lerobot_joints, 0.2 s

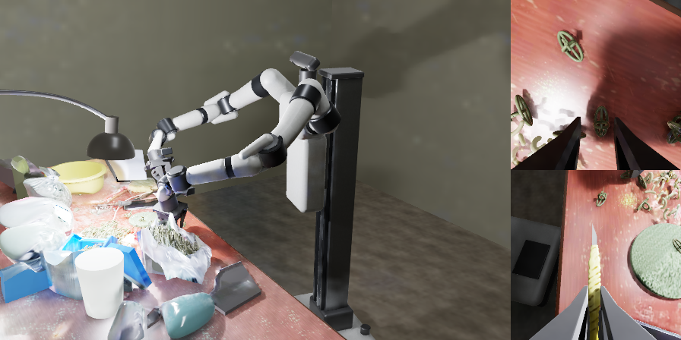R joints -41 48 -40 -91 15 2 -79, 518 -110 92, -17 67 -73, 97 25 0, 10. L joints -54 30 -54 -67 -15 -30 -82, 526 111 25, -22 -19 -96, -63 78 -1, 27. Torso joints 520. Base. Camera 778 1750 824, -29 -89 -34, -95 30 0
{"right_j1.pos": -41.3, "right_j2.pos": 47.8, "right_j3.pos": -40.0, "right_j4.pos": -91.0, "right_j5.pos": 15.0, "right_j6.pos": 1.7, "right_j7.pos": -78.6, "right_grip.pos": 11, "left_j1.pos": -53.5, "left_j2.pos": 29.9, "left_j3.pos": -54.0, "left_j4.pos": -66.8, "left_j5.pos": -14.8, "left_j6.pos": -30.1, "left_j7.pos": -81.7, "left_grip.pos": 30, "t1.pos": 520.0, "forward.pos": 0.0, "left.pos": 0.0, "turn_left.pos": 0.0}

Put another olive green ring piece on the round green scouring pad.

{"right_j1.pos": -41.3, "right_j2.pos": 47.8, "right_j3.pos": -40.0, "right_j4.pos": -91.0, "right_j5.pos": 15.0, "right_j6.pos": 1.7, "right_j7.pos": -78.6, "right_grip.pos": 0, "left_j1.pos": -54.5, "left_j2.pos": 28.8, "left_j3.pos": -56.2, "left_j4.pos": -63.8, "left_j5.pos": -14.9, "left_j6.pos": -31.2, "left_j7.pos": -79.8, "left_grip.pos": 32, "t1.pos": 520.0, "forward.pos": 0.0, "left.pos": 0.0, "turn_left.pos": 0.0}
